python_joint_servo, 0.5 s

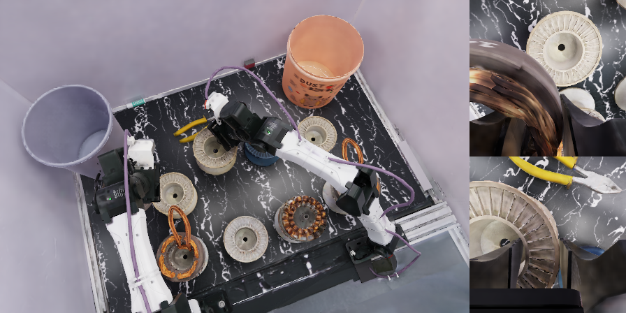R joints 38 132 129 -42 1 6, 472 58 162, 57 41 -71, 55 -84 -4, 38. L joints 2 99 104 -73 10 20, 359 303 225, 39 -16 -90, -35 -94 2, 34. Camera 122 145 1045, 29 -11 -95, -33 -94 0
right.servo_j([0.657, 2.307, 2.243, -0.735, 0.016, 0.097])
right.gripper.move(0.038)
left.servo_j([0.037, 1.726, 1.811, -1.272, 0.176, 0.353])
left.gripper.move(0.034)

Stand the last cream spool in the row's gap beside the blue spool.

right.servo_j([0.662, 2.388, 2.128, -0.571, 0.001, 0.030])
right.gripper.move(0.000)
left.gripper.move(0.000)
